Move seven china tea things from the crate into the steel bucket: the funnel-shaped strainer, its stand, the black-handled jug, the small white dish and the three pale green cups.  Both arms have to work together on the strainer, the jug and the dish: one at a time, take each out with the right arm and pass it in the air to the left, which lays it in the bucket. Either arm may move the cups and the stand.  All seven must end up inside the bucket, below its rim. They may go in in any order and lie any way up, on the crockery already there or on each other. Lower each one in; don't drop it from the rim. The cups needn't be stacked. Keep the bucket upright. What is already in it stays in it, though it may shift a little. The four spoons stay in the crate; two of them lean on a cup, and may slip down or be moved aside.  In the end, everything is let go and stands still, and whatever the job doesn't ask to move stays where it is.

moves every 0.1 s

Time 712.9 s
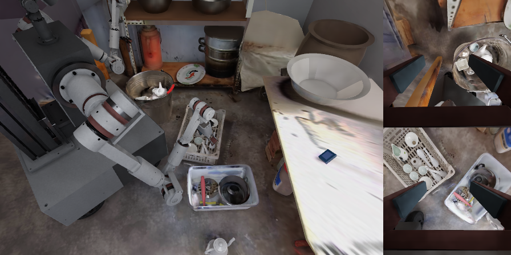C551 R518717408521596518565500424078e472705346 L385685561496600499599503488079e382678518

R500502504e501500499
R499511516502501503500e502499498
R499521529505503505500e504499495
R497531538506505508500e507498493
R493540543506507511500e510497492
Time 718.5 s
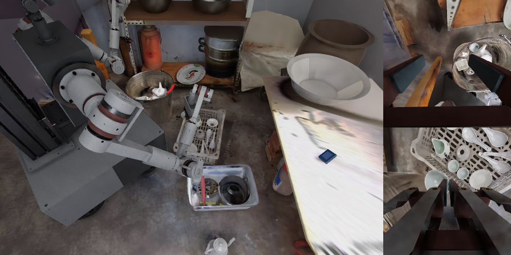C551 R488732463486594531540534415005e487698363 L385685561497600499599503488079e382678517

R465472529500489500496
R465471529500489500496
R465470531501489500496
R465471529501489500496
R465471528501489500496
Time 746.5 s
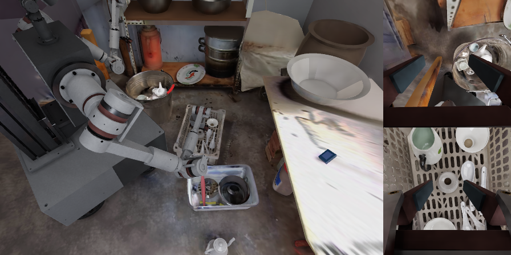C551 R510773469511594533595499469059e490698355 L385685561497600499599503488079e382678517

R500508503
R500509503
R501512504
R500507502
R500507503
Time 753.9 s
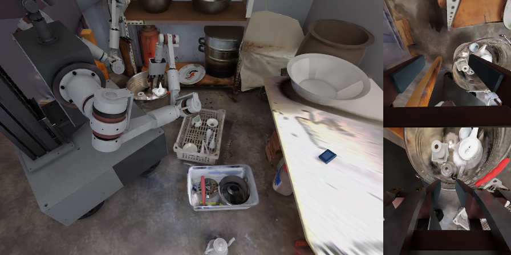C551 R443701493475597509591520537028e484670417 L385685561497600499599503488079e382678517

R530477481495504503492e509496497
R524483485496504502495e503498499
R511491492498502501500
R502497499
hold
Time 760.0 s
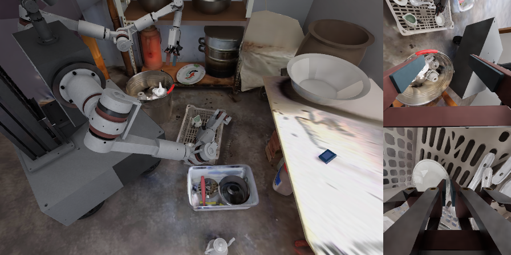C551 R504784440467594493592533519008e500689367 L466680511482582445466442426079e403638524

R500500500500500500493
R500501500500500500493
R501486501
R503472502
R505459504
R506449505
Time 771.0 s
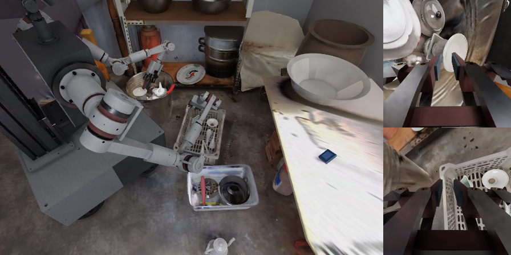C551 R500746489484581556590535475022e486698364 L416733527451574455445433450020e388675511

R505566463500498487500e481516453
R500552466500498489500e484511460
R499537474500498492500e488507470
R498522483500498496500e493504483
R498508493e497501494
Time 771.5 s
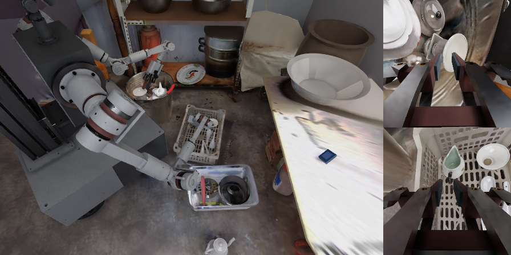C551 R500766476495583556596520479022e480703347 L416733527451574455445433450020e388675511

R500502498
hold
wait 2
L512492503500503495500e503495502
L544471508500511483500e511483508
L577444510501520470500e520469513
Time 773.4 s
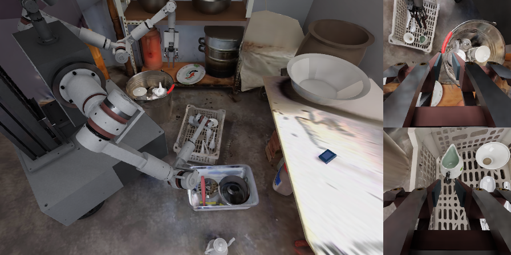C551 R501769477495583555596519479028e479703349 L465687524493597475400492497020e400652518

R499507503
R500511505
R499508503
R499507504
R500510506
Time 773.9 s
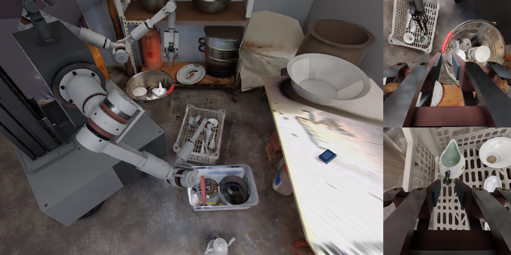C551 R501772479495583556596520479029e479704350 L465687524493597475400492497020e400652518

R499511506
R498510506
R499510506
R499510507
R499506504500501500471
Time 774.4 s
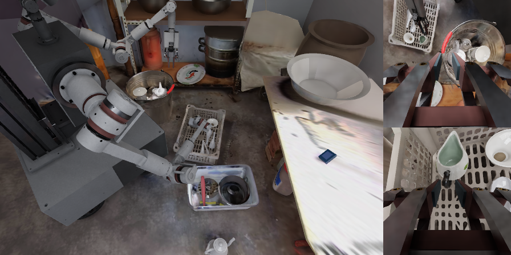C551 R501778482495583556596520479029e478704354 L465687524493597475400492497020e400652518

R499501501500501500471
R499500500500500500483
R499500500500500500495
R500500500500500500495
R500500500500500500495
R501486499
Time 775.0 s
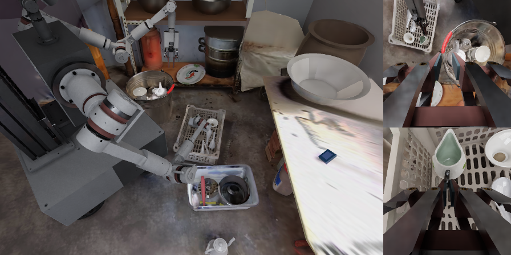C551 R501778482495583555596520478005e478704354 L465687524493597475400492497020e400652518

R502471497
R503458496
R505449495500499499495
R499447502500498496495
R493448509499497494496
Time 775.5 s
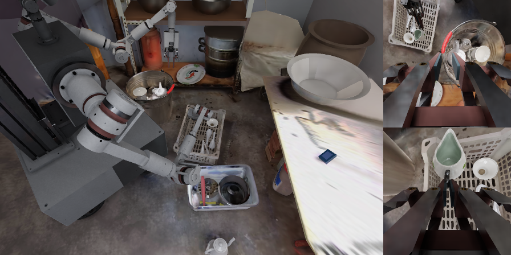C551 R500755481497584554597516480005e483701354 L465687524493597475400492497020e400652518

R486451517498496492496
R481454523498495489496
R478455526499494489496
R477455526499494489495
R477456526498494489495
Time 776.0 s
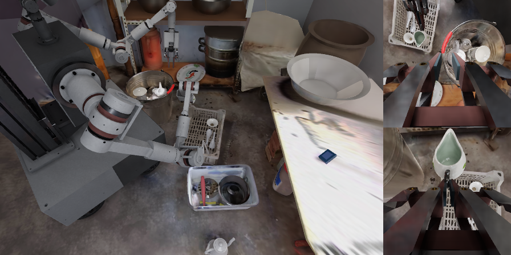C551 R492732491508586551599499487005e487697370 L465687524493597475400492497020e400652518

R477455526498494489495
R476455526498494489495
R476455527498494489495
R476455526498494489495
R476455526498494489496
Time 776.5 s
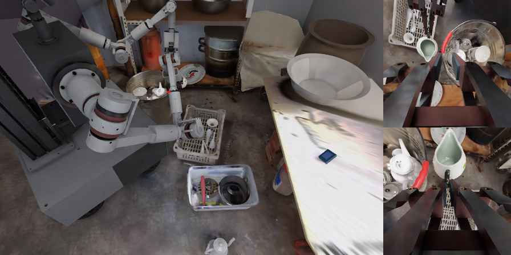C551 R478707506521585548597476500005e487685397 L465687524493597475400492497020e400652518

R481463522499495491496
R484470518499496492496
R491483510500498496496e488493517
R496494504e491502504
R498501500
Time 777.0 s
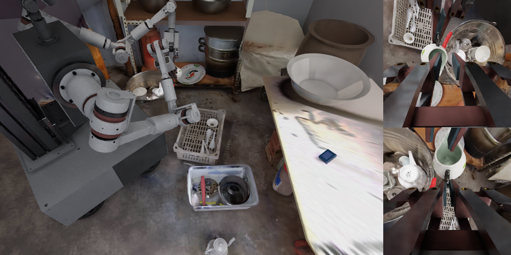C551 R472697512526584548594467505005e483678410 L465687524493597475400492497020e400652518

hold
hold
R501491499
R502482497
R502480500
R501481504e492494511
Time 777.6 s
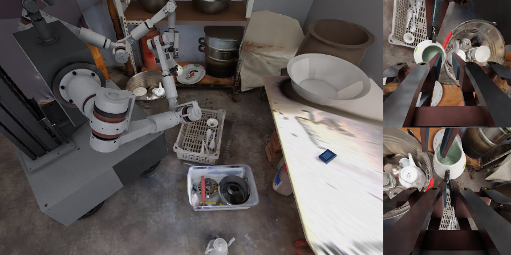C551 R473691511527584548594467504005e484676411 L465687524493597475400492497020e400652518

R501489503e491499507
R499498501
hold
hold
hold
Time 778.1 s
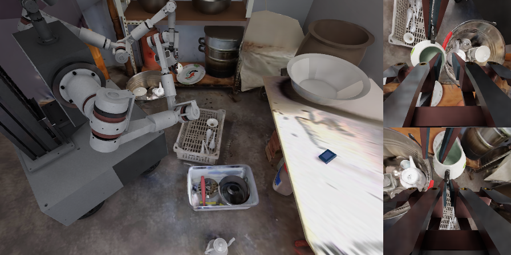C551 R473688512527584548594467504005e482675413 L465687524493597475400492497020e400652518

L500500500500500500479
L500500500500500500479
L501500500500500500489
L499500500499500500495
hold
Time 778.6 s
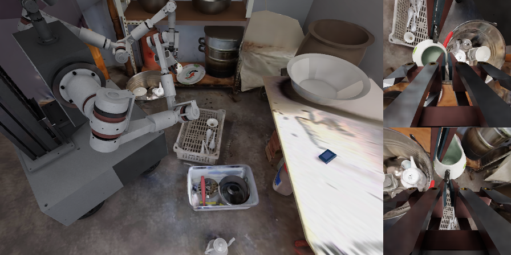C551 R473688512526584548594468505005e482676413 L466687524493597475400492495005e400652518

hold
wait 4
R500500500500500500523
R500500500500500500523
R500500500500500500518
hold
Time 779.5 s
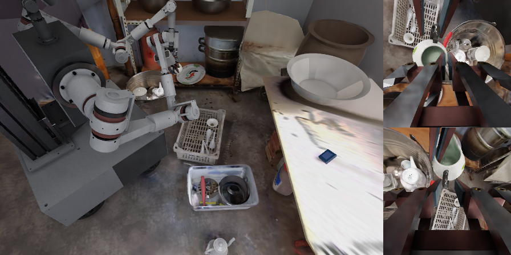C551 R473688512527583548594467505026e482675413 L465687524493596475400492497005e400652518

hold
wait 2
R497491495
R495483490
R494480490
R494480490
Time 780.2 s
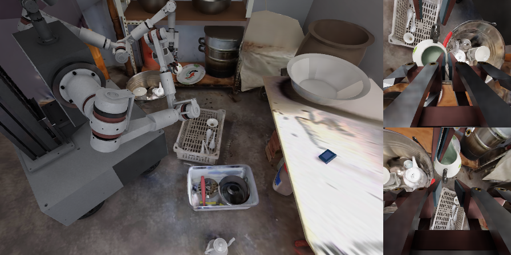C551 R471682508527584548594467505027e482674415 L465687524493596475400491496005e400652518

R497489495e492500505
R499497500e492503502
hold
hold
hold
L496506503501499502496e499502499
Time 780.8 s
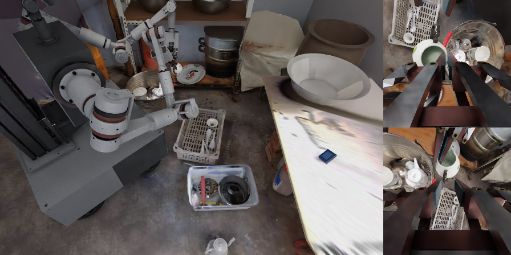C551 R470679508527583549594467505027e480674416 L465688525492597475400491496005e400653518

L485523510501494506496e495511497
L469542518502489511496e490523494
L453558522503486516496e485531491
L440566520503484520496e482535488
L430566516503484522496e480536486
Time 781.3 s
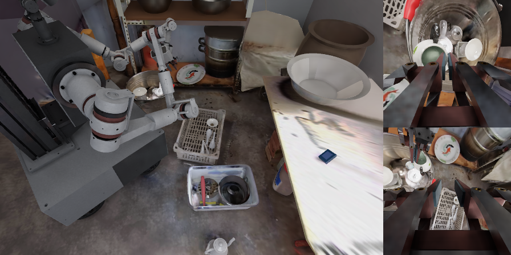C551 R470679508527583549594467505027e480674416 L442714535472593476410466472005e393666514

L426561509502485523496e478535485
L431551503502488521496e480530486
L444537500502491517496e483524488
L466521498501495510495e489514492
L487508498500498503496e496506496
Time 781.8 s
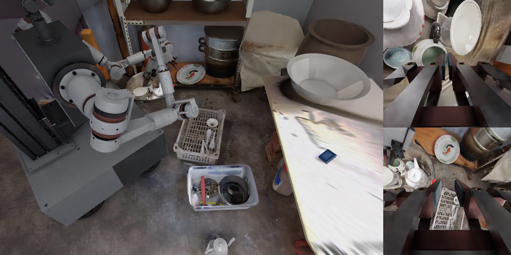C551 R470679508527583549594467505027e480674416 L413735537450582472431443456005e385679508

L498501499
hold
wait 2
L498510503e499501499
L492530508e497503498
L490533508e497504498
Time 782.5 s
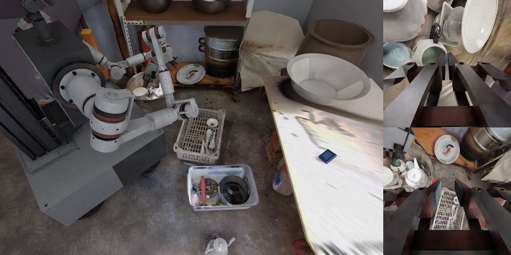C551 R470679508527583549594467505027e480674416 L412742539450582473431443455005e384680508

L495515503e499502499
L498503500
hold
hold
hold
L500500500500501501518
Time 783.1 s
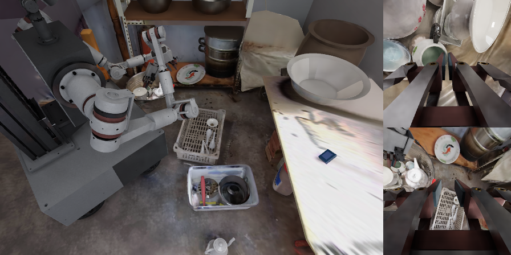C551 R470679508527583549594467505027e480674416 L411745540450582472431443456005e384680507

L500500499500501501518
L500500500500500500514
hold
hold
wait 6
R501502500500501501500e500500499
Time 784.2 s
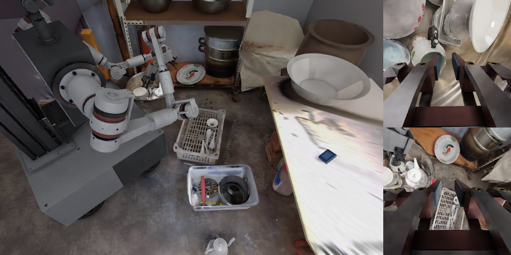C551 R470679508527583549594467505027e480674416 L410745540450582472431443456021e384680507

R504506502501503502500e501503497
R508512504502506505500e503506493
R511518504503510508500e504509489
R515524504504513510500e505512485
R518530504504515511500e506514481
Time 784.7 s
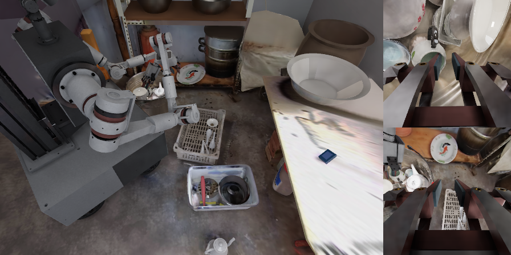C551 R475688511523583550597481486027e482678410 L410745540450582472431443456021e384680507

R521535504505517513500e507515478
R524540502505520515500e507517474
R527545498505522516500e506518472
R528547497506523516500e505519469
R530551493505525517500e505518467
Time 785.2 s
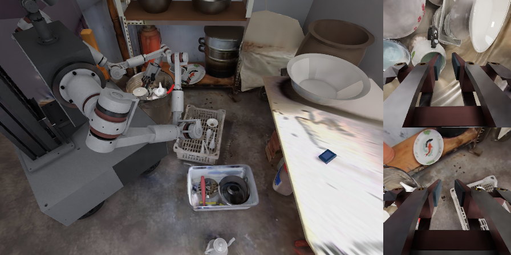C551 R489710512519584552584514447027e485687396 L410745540450582472431443456021e384680507

R532552490506526518500e505517465
R533554485506526517500e504517463
R533554481506527517500e502516463
R533554478506528517500e501514463
R533554474505527516500e501512463
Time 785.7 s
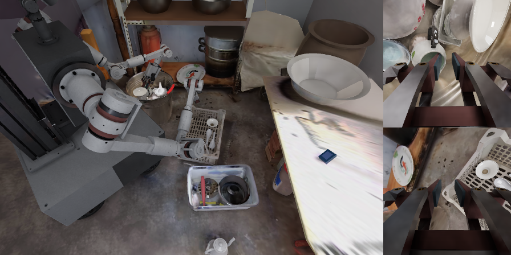C551 R507738504517583554538545419027e487695376 L410745540450582472431443456021e384680507

R531550472505526515500e501510464
R530547470505525514500e500509465
R529544467505523512500e499507466
R526539468504521511500e499506470
R523534471503518509500e499504474
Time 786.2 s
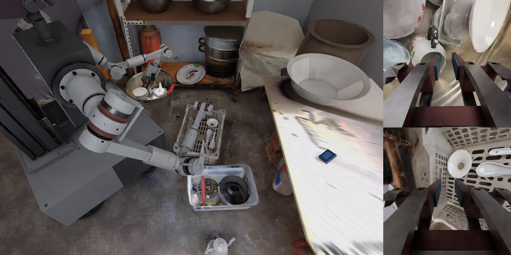C551 R522761488521582554488557418027e487699359 L410745540450582472431443456021e384680507

R520529473503516507500e499503477
R515523477503513506500e499502481
R510516483502509505500e499501486
R506509490501505502500e499501493
R503504496e500500498
